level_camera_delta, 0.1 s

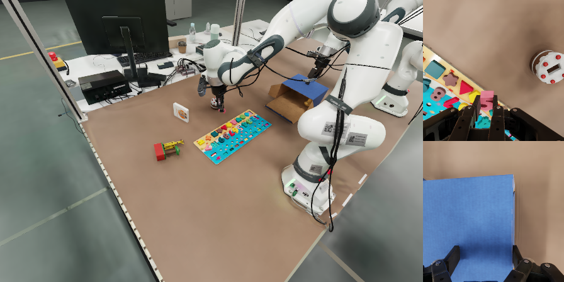R 691 635 1113, -17 97 -15, 73 22 65, 80. L 105 650 819, 22 97 7, 7 -9 99, 22. Camera 752, 6 75 66, 100 -8 0

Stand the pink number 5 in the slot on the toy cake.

R500505499500500500501 L482496513513539492478
